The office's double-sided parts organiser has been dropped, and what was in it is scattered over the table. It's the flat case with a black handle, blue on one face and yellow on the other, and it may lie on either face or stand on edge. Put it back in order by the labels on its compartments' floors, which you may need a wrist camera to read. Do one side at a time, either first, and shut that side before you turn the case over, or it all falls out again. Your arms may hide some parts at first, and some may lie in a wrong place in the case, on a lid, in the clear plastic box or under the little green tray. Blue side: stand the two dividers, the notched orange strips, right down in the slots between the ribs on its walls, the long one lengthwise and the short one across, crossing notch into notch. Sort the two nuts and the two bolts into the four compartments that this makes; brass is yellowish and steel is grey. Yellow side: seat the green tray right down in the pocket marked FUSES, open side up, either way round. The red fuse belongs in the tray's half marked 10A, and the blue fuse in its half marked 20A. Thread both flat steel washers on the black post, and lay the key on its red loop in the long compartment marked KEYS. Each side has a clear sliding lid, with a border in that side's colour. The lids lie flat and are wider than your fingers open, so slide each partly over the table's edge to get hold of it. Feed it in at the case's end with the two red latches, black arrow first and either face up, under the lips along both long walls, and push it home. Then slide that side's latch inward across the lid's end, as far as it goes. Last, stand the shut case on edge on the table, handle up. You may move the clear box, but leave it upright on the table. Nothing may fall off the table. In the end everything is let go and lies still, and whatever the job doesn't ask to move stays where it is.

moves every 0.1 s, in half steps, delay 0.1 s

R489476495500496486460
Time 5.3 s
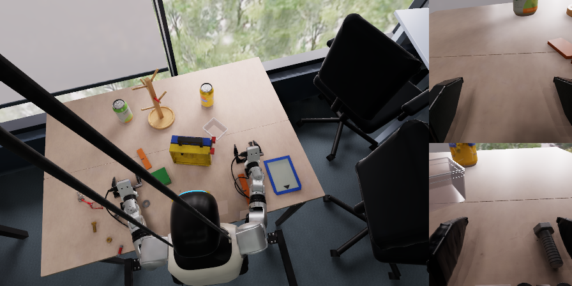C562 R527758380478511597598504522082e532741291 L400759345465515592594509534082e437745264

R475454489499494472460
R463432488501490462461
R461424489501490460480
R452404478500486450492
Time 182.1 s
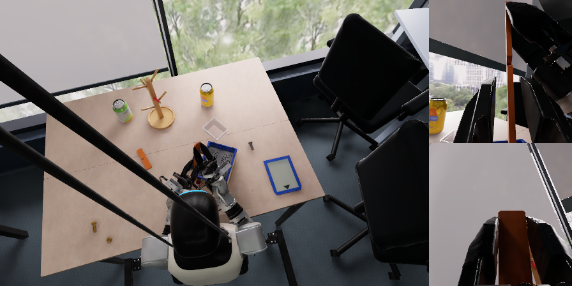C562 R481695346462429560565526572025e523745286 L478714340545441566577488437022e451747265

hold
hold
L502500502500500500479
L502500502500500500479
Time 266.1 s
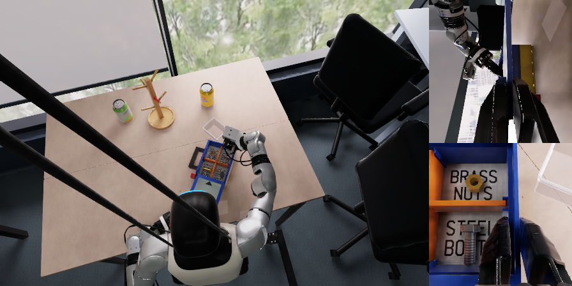C562 R506750371436574521533501594008e536712316 L472744305586505551498600494004e433737242

L504506515496498502498
L504506517
L504506519
L504506519
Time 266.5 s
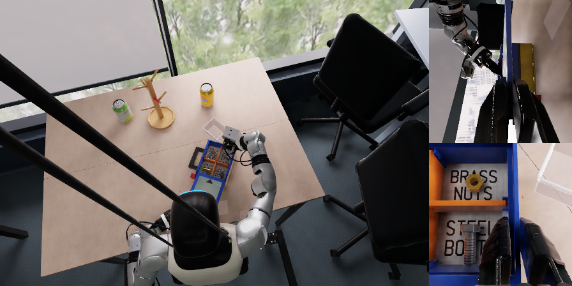C562 R506750371436574521533501594008e536712316 L473745307585505552499600493004e433738244

L504506519500500502498
L507508525502500500498
L509510529504498500498
L510510533506498501498
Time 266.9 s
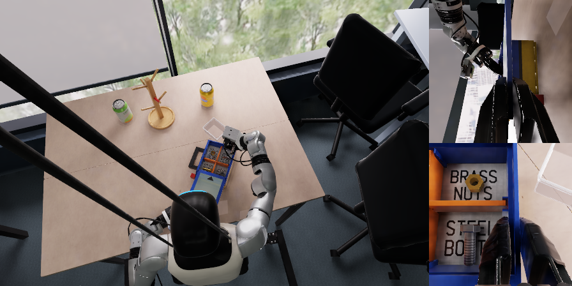C562 R506750371436574521533501594008e536712316 L474745311585504552499600494004e433740247

L512510536506500501498
L513508542
L517506544
L517506546
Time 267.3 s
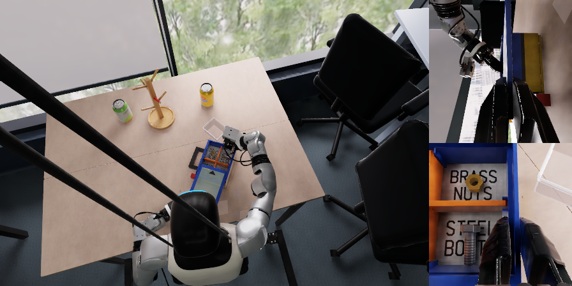C562 R506750371436574521533501594008e536712316 L476746317586502552500600497004e434742253

L518504549500498500498
L518504551
L518506552
L518506552502498502498
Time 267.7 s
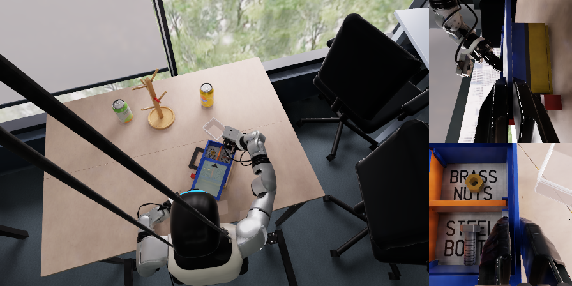C562 R506750371436574521533501594008e536712316 L478746324586501552500600498004e435744260

L518506552
L510506535
L506504519
L501502508
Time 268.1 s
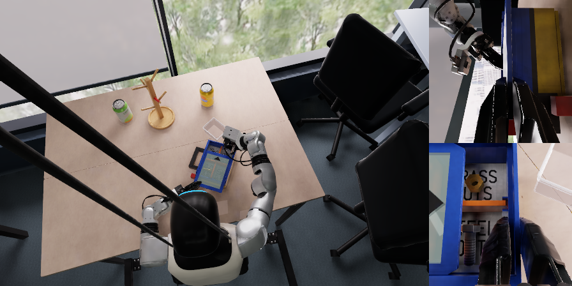C562 R506750371437574521533501594008e536712316 L481747331586500552501600499004e437745267

L501502508
L501502508
L501502508
L501502506
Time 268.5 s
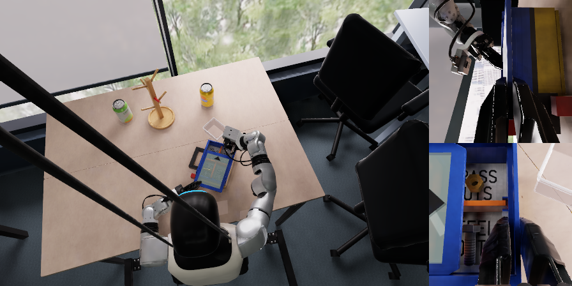C562 R506750371437574521533501594008e536712316 L481747332586500552501600499004e437745267

hold
hold
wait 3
R500500500500500500514 L500502500500500500514
R500500498500500500514 L500502500500500500514
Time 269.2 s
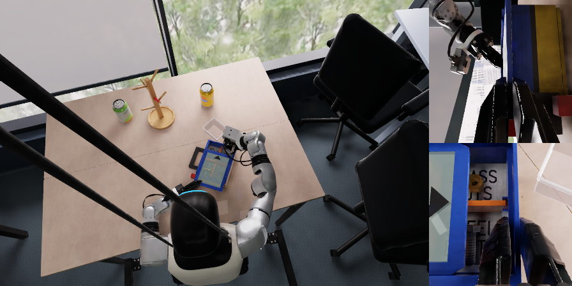C562 R506750371437574521533501594009e536712316 L481747332585501552500600498005e437745268

R500500500500500500511 L500498498500502498510
L502494498
R502498504 L502494498
R500496504 L500494498
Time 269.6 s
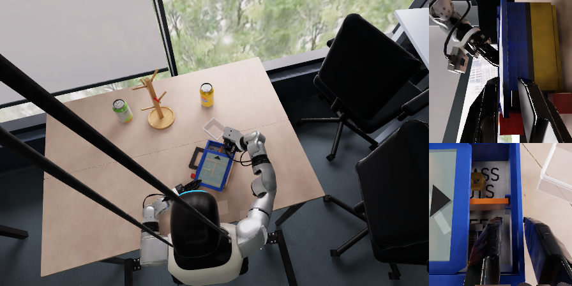C562 R506751370437575520533503594020e536712316 L481748333585502553499600498016e437745268

R500496502 L500496498
L478498485
L457500473
R508474499 L445492467
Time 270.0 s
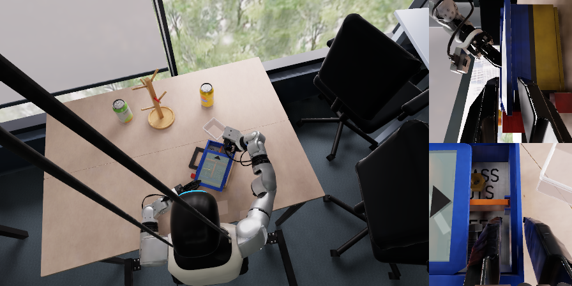C562 R506750370436574520533502594020e537712316 L479747331585501552500600498016e436744267

R515450496 L451480470
R524438489502502500500 L497462473
R522440483502506502500 L541452477
R521460476503514508500 L571488478
